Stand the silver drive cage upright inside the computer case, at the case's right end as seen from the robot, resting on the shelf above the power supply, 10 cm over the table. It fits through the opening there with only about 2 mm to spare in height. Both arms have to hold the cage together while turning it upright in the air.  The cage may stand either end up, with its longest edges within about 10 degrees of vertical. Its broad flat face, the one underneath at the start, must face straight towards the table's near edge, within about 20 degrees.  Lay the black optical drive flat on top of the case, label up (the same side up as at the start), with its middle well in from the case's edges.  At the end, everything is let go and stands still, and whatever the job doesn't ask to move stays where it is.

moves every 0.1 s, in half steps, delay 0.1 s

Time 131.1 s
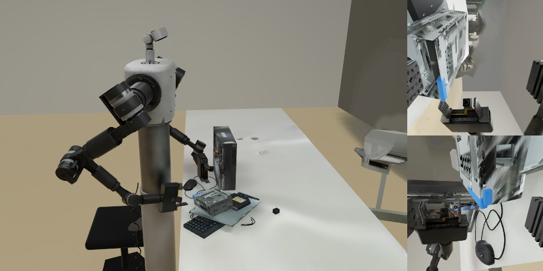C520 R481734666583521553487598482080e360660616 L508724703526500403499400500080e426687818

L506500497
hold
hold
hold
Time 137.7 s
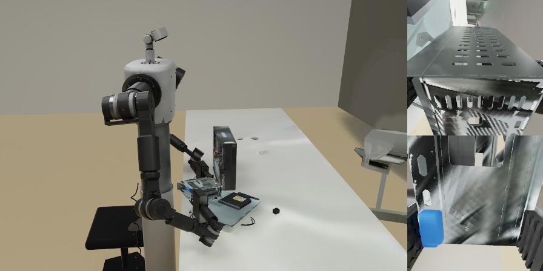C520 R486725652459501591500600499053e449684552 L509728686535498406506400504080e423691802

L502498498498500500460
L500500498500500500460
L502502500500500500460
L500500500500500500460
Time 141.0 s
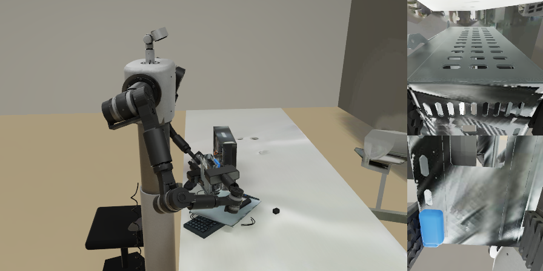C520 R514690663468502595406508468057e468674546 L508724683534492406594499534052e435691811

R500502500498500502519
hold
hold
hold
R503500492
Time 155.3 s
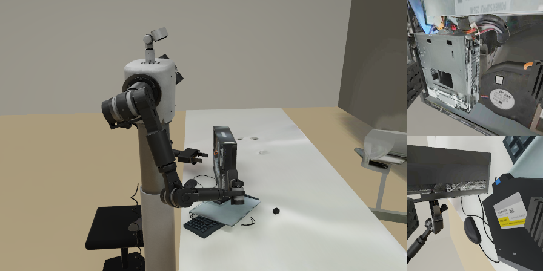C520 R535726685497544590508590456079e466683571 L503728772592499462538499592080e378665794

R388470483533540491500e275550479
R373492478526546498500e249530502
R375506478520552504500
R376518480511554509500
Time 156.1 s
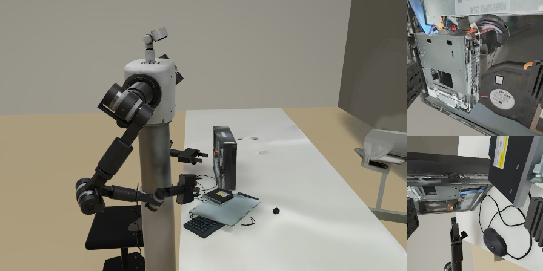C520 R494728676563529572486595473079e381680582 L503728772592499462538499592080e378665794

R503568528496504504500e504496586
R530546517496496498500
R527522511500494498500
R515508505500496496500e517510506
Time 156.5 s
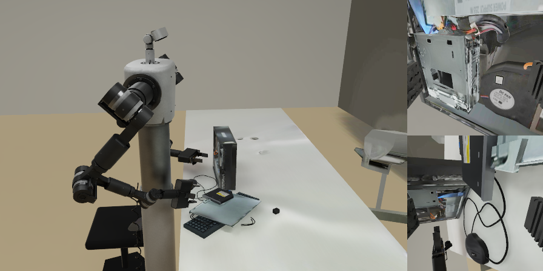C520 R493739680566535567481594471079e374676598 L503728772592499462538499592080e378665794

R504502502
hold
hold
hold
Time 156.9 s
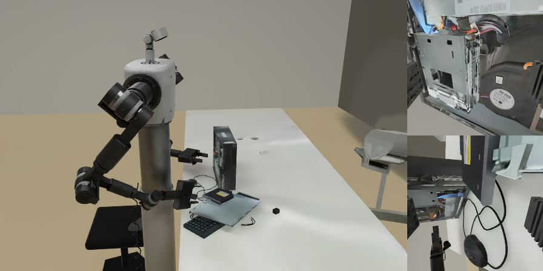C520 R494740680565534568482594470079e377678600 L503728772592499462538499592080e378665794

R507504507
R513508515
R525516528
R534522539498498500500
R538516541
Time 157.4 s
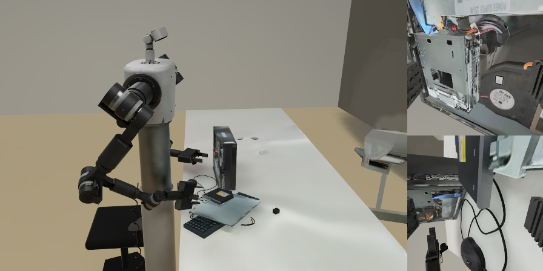C520 R497743684565535568482593469079e380679603 L503728772592499462538499592080e378665794

R536510537
R531504531
R529500529
R527498530
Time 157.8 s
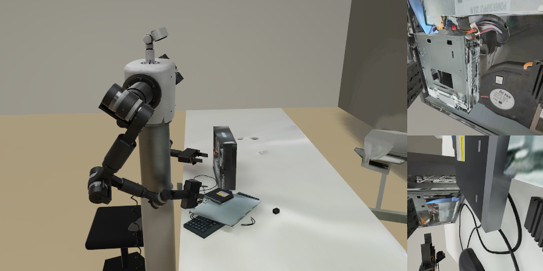C520 R504745691565535568482593469079e387681608 L503728772592499462538499592080e378665794

R527498530
R522500522
R515498515
R505494506504500496478
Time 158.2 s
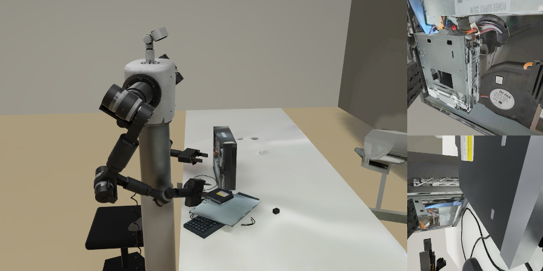C520 R508746696565535568482593469079e392682612 L503728772592499462538499592080e378665794

R498488498509500491478
R495490494511500493460
R496492496509500493460e498500500
R498496498506500495460e501502494
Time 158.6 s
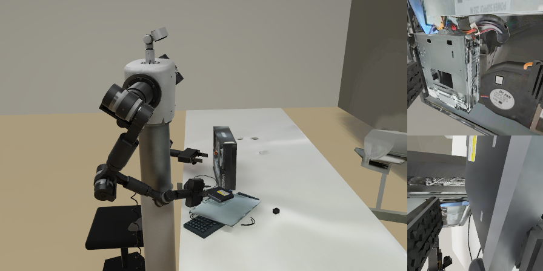C520 R508743696566527570488596475034e391681615 L503728772592499462538499592080e378665794

R498500500502500500474
R500500500500500500489
R500498500500500500489
R500498500500500500489
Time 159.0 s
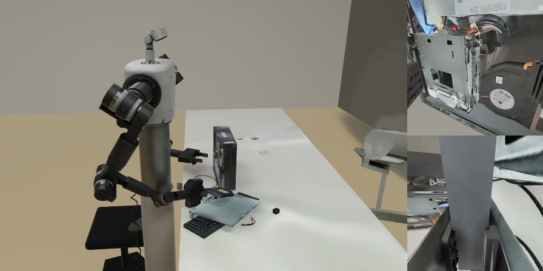C520 R508743696567525570489597477012e391682615 L503728772592499462538499592080e378665794

hold
hold
R500494498504500498490
R499490494508498497490
R499480488514498495490
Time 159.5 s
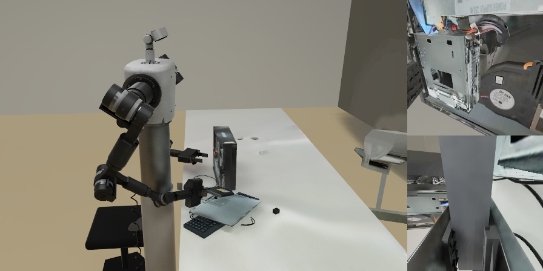C520 R507742696566523571490597479012e391682615 L503728772592499462538499592080e378665794

R498470484521496490490
R496454482523494490490e505510471
R496440482523494490490
R493416489515490493490
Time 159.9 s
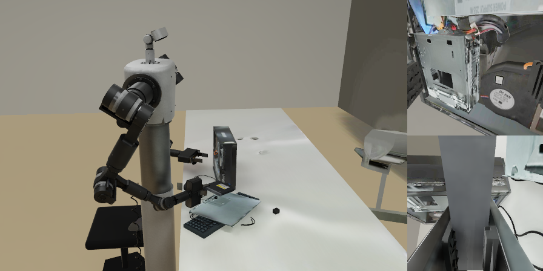C520 R507733693565506576497600495012e392683610 L503728772592499462538499592080e378665794

R491398495508490497490
R488382499504490496490
R486376505500488498490
R493372509500488496490e504506437
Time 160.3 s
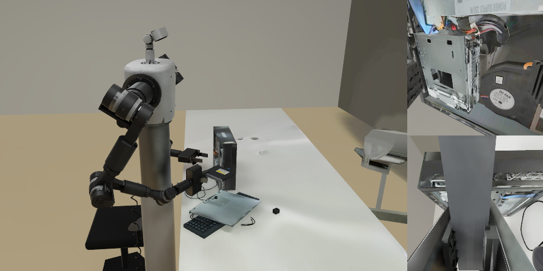C520 R506710692560500580498600501012e390684599 L503728772592499462538499592080e378665794

R497370512500488496490e525512441
R506380520500488498490
R509386527500488496490
R515414555497488494490
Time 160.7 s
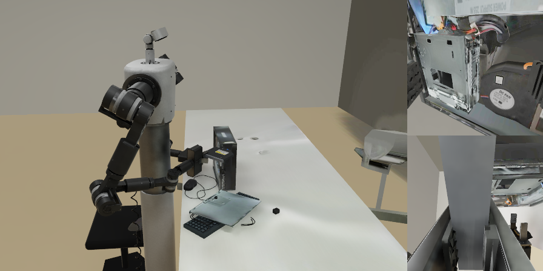C520 R505685696552500585497600501012e396687588 L503728772592499462538499592080e378665794

R522440578499488494490
R530466600502490498490
R533484611502492498490
R529492610502494498490
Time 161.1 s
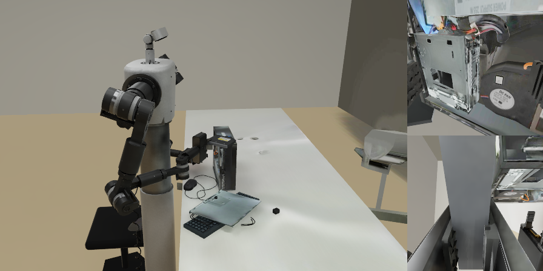C520 R510676714545501589499600500012e410690596 L503728772592499462538499592080e378665794

R526496606502494500490
R521504594
R516506583
R510512561
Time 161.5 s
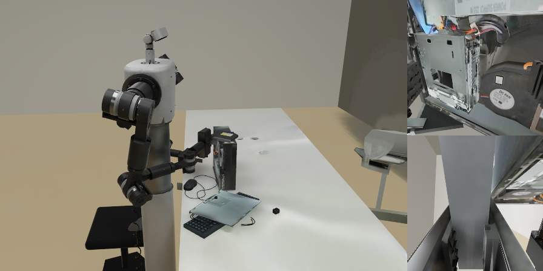C520 R514678735542500591500600500012e419689611 L503728772592499462538499592080e378665794

R508516543e532496517
R504520524e528502497
R499520510
R500514502
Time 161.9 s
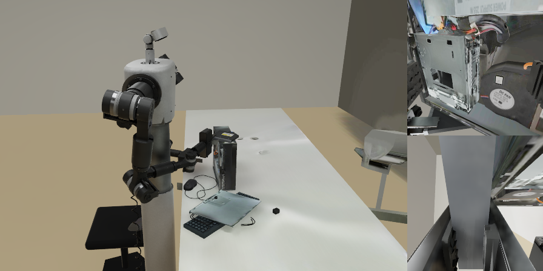C520 R515681743542500591500600501012e424688616 L503728772592499462538499592080e378665794

R500510500
R500506500e517504484
R500504500e520506482
hold
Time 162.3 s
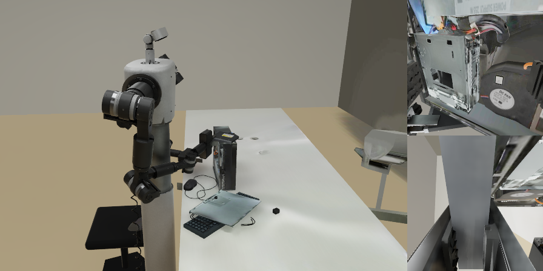C520 R516683743542499591499600501012e425688615 L503728772592499462538499592080e378665794

hold
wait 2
R500500500500500500525
R500500500500500500525
R500500500500500500513
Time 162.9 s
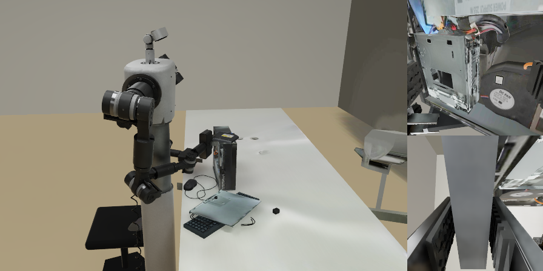C520 R516683743542499591500600501029e426689614 L503728772592499462538499592080e378665794

hold
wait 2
R495500492
R492500483
R482502462
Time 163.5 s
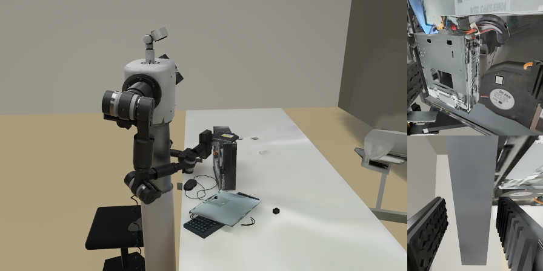C520 R515682742542499591500600501036e426689612 L503728772592499462538499592080e378665794

R475502444
R472504440498500500507e480510434
R470506441498500500507
R478506458
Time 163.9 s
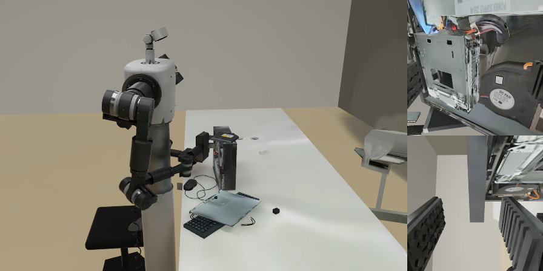C520 R511682731542499591500600501041e422691602 L503728772592499462538499592080e378665794

R485506473
R493502487
R498500496
hold
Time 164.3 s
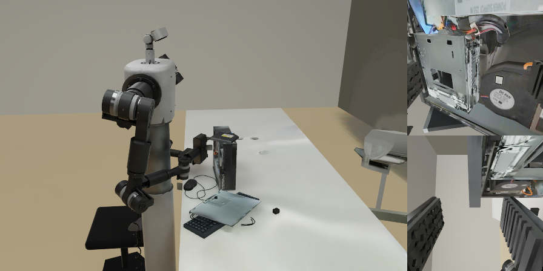C520 R508683726542500591500600500042e420692597 L503728772592499462538499592080e378665794

hold
hold
hold
hold
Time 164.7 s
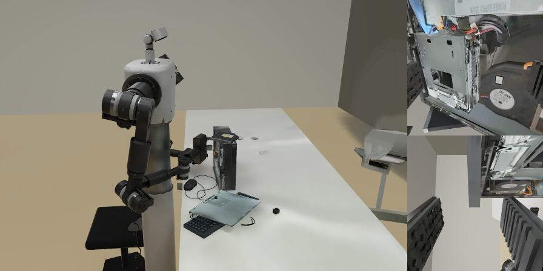C520 R508683726542500591500600500042e420692596 L503728772592499462538499592080e378665794

hold
hold
hold
hold
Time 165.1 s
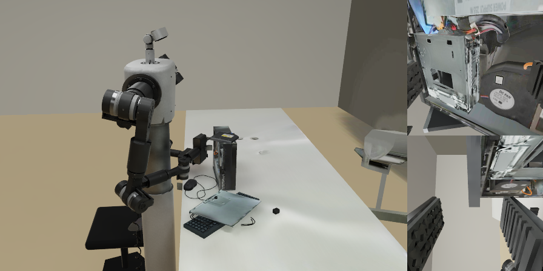C520 R508683726542500591500600500042e420692596 L503728772592499462538499592080e378665794

hold
hold
hold
hold
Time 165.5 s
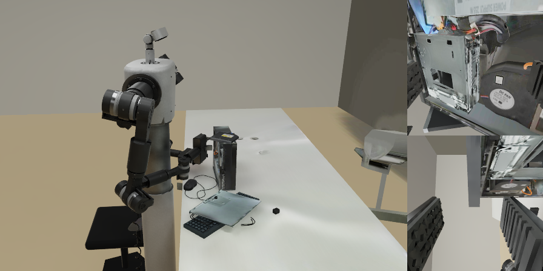C520 R508683726542500591500600500042e420692596 L503728772592499462538499592080e378665794

done
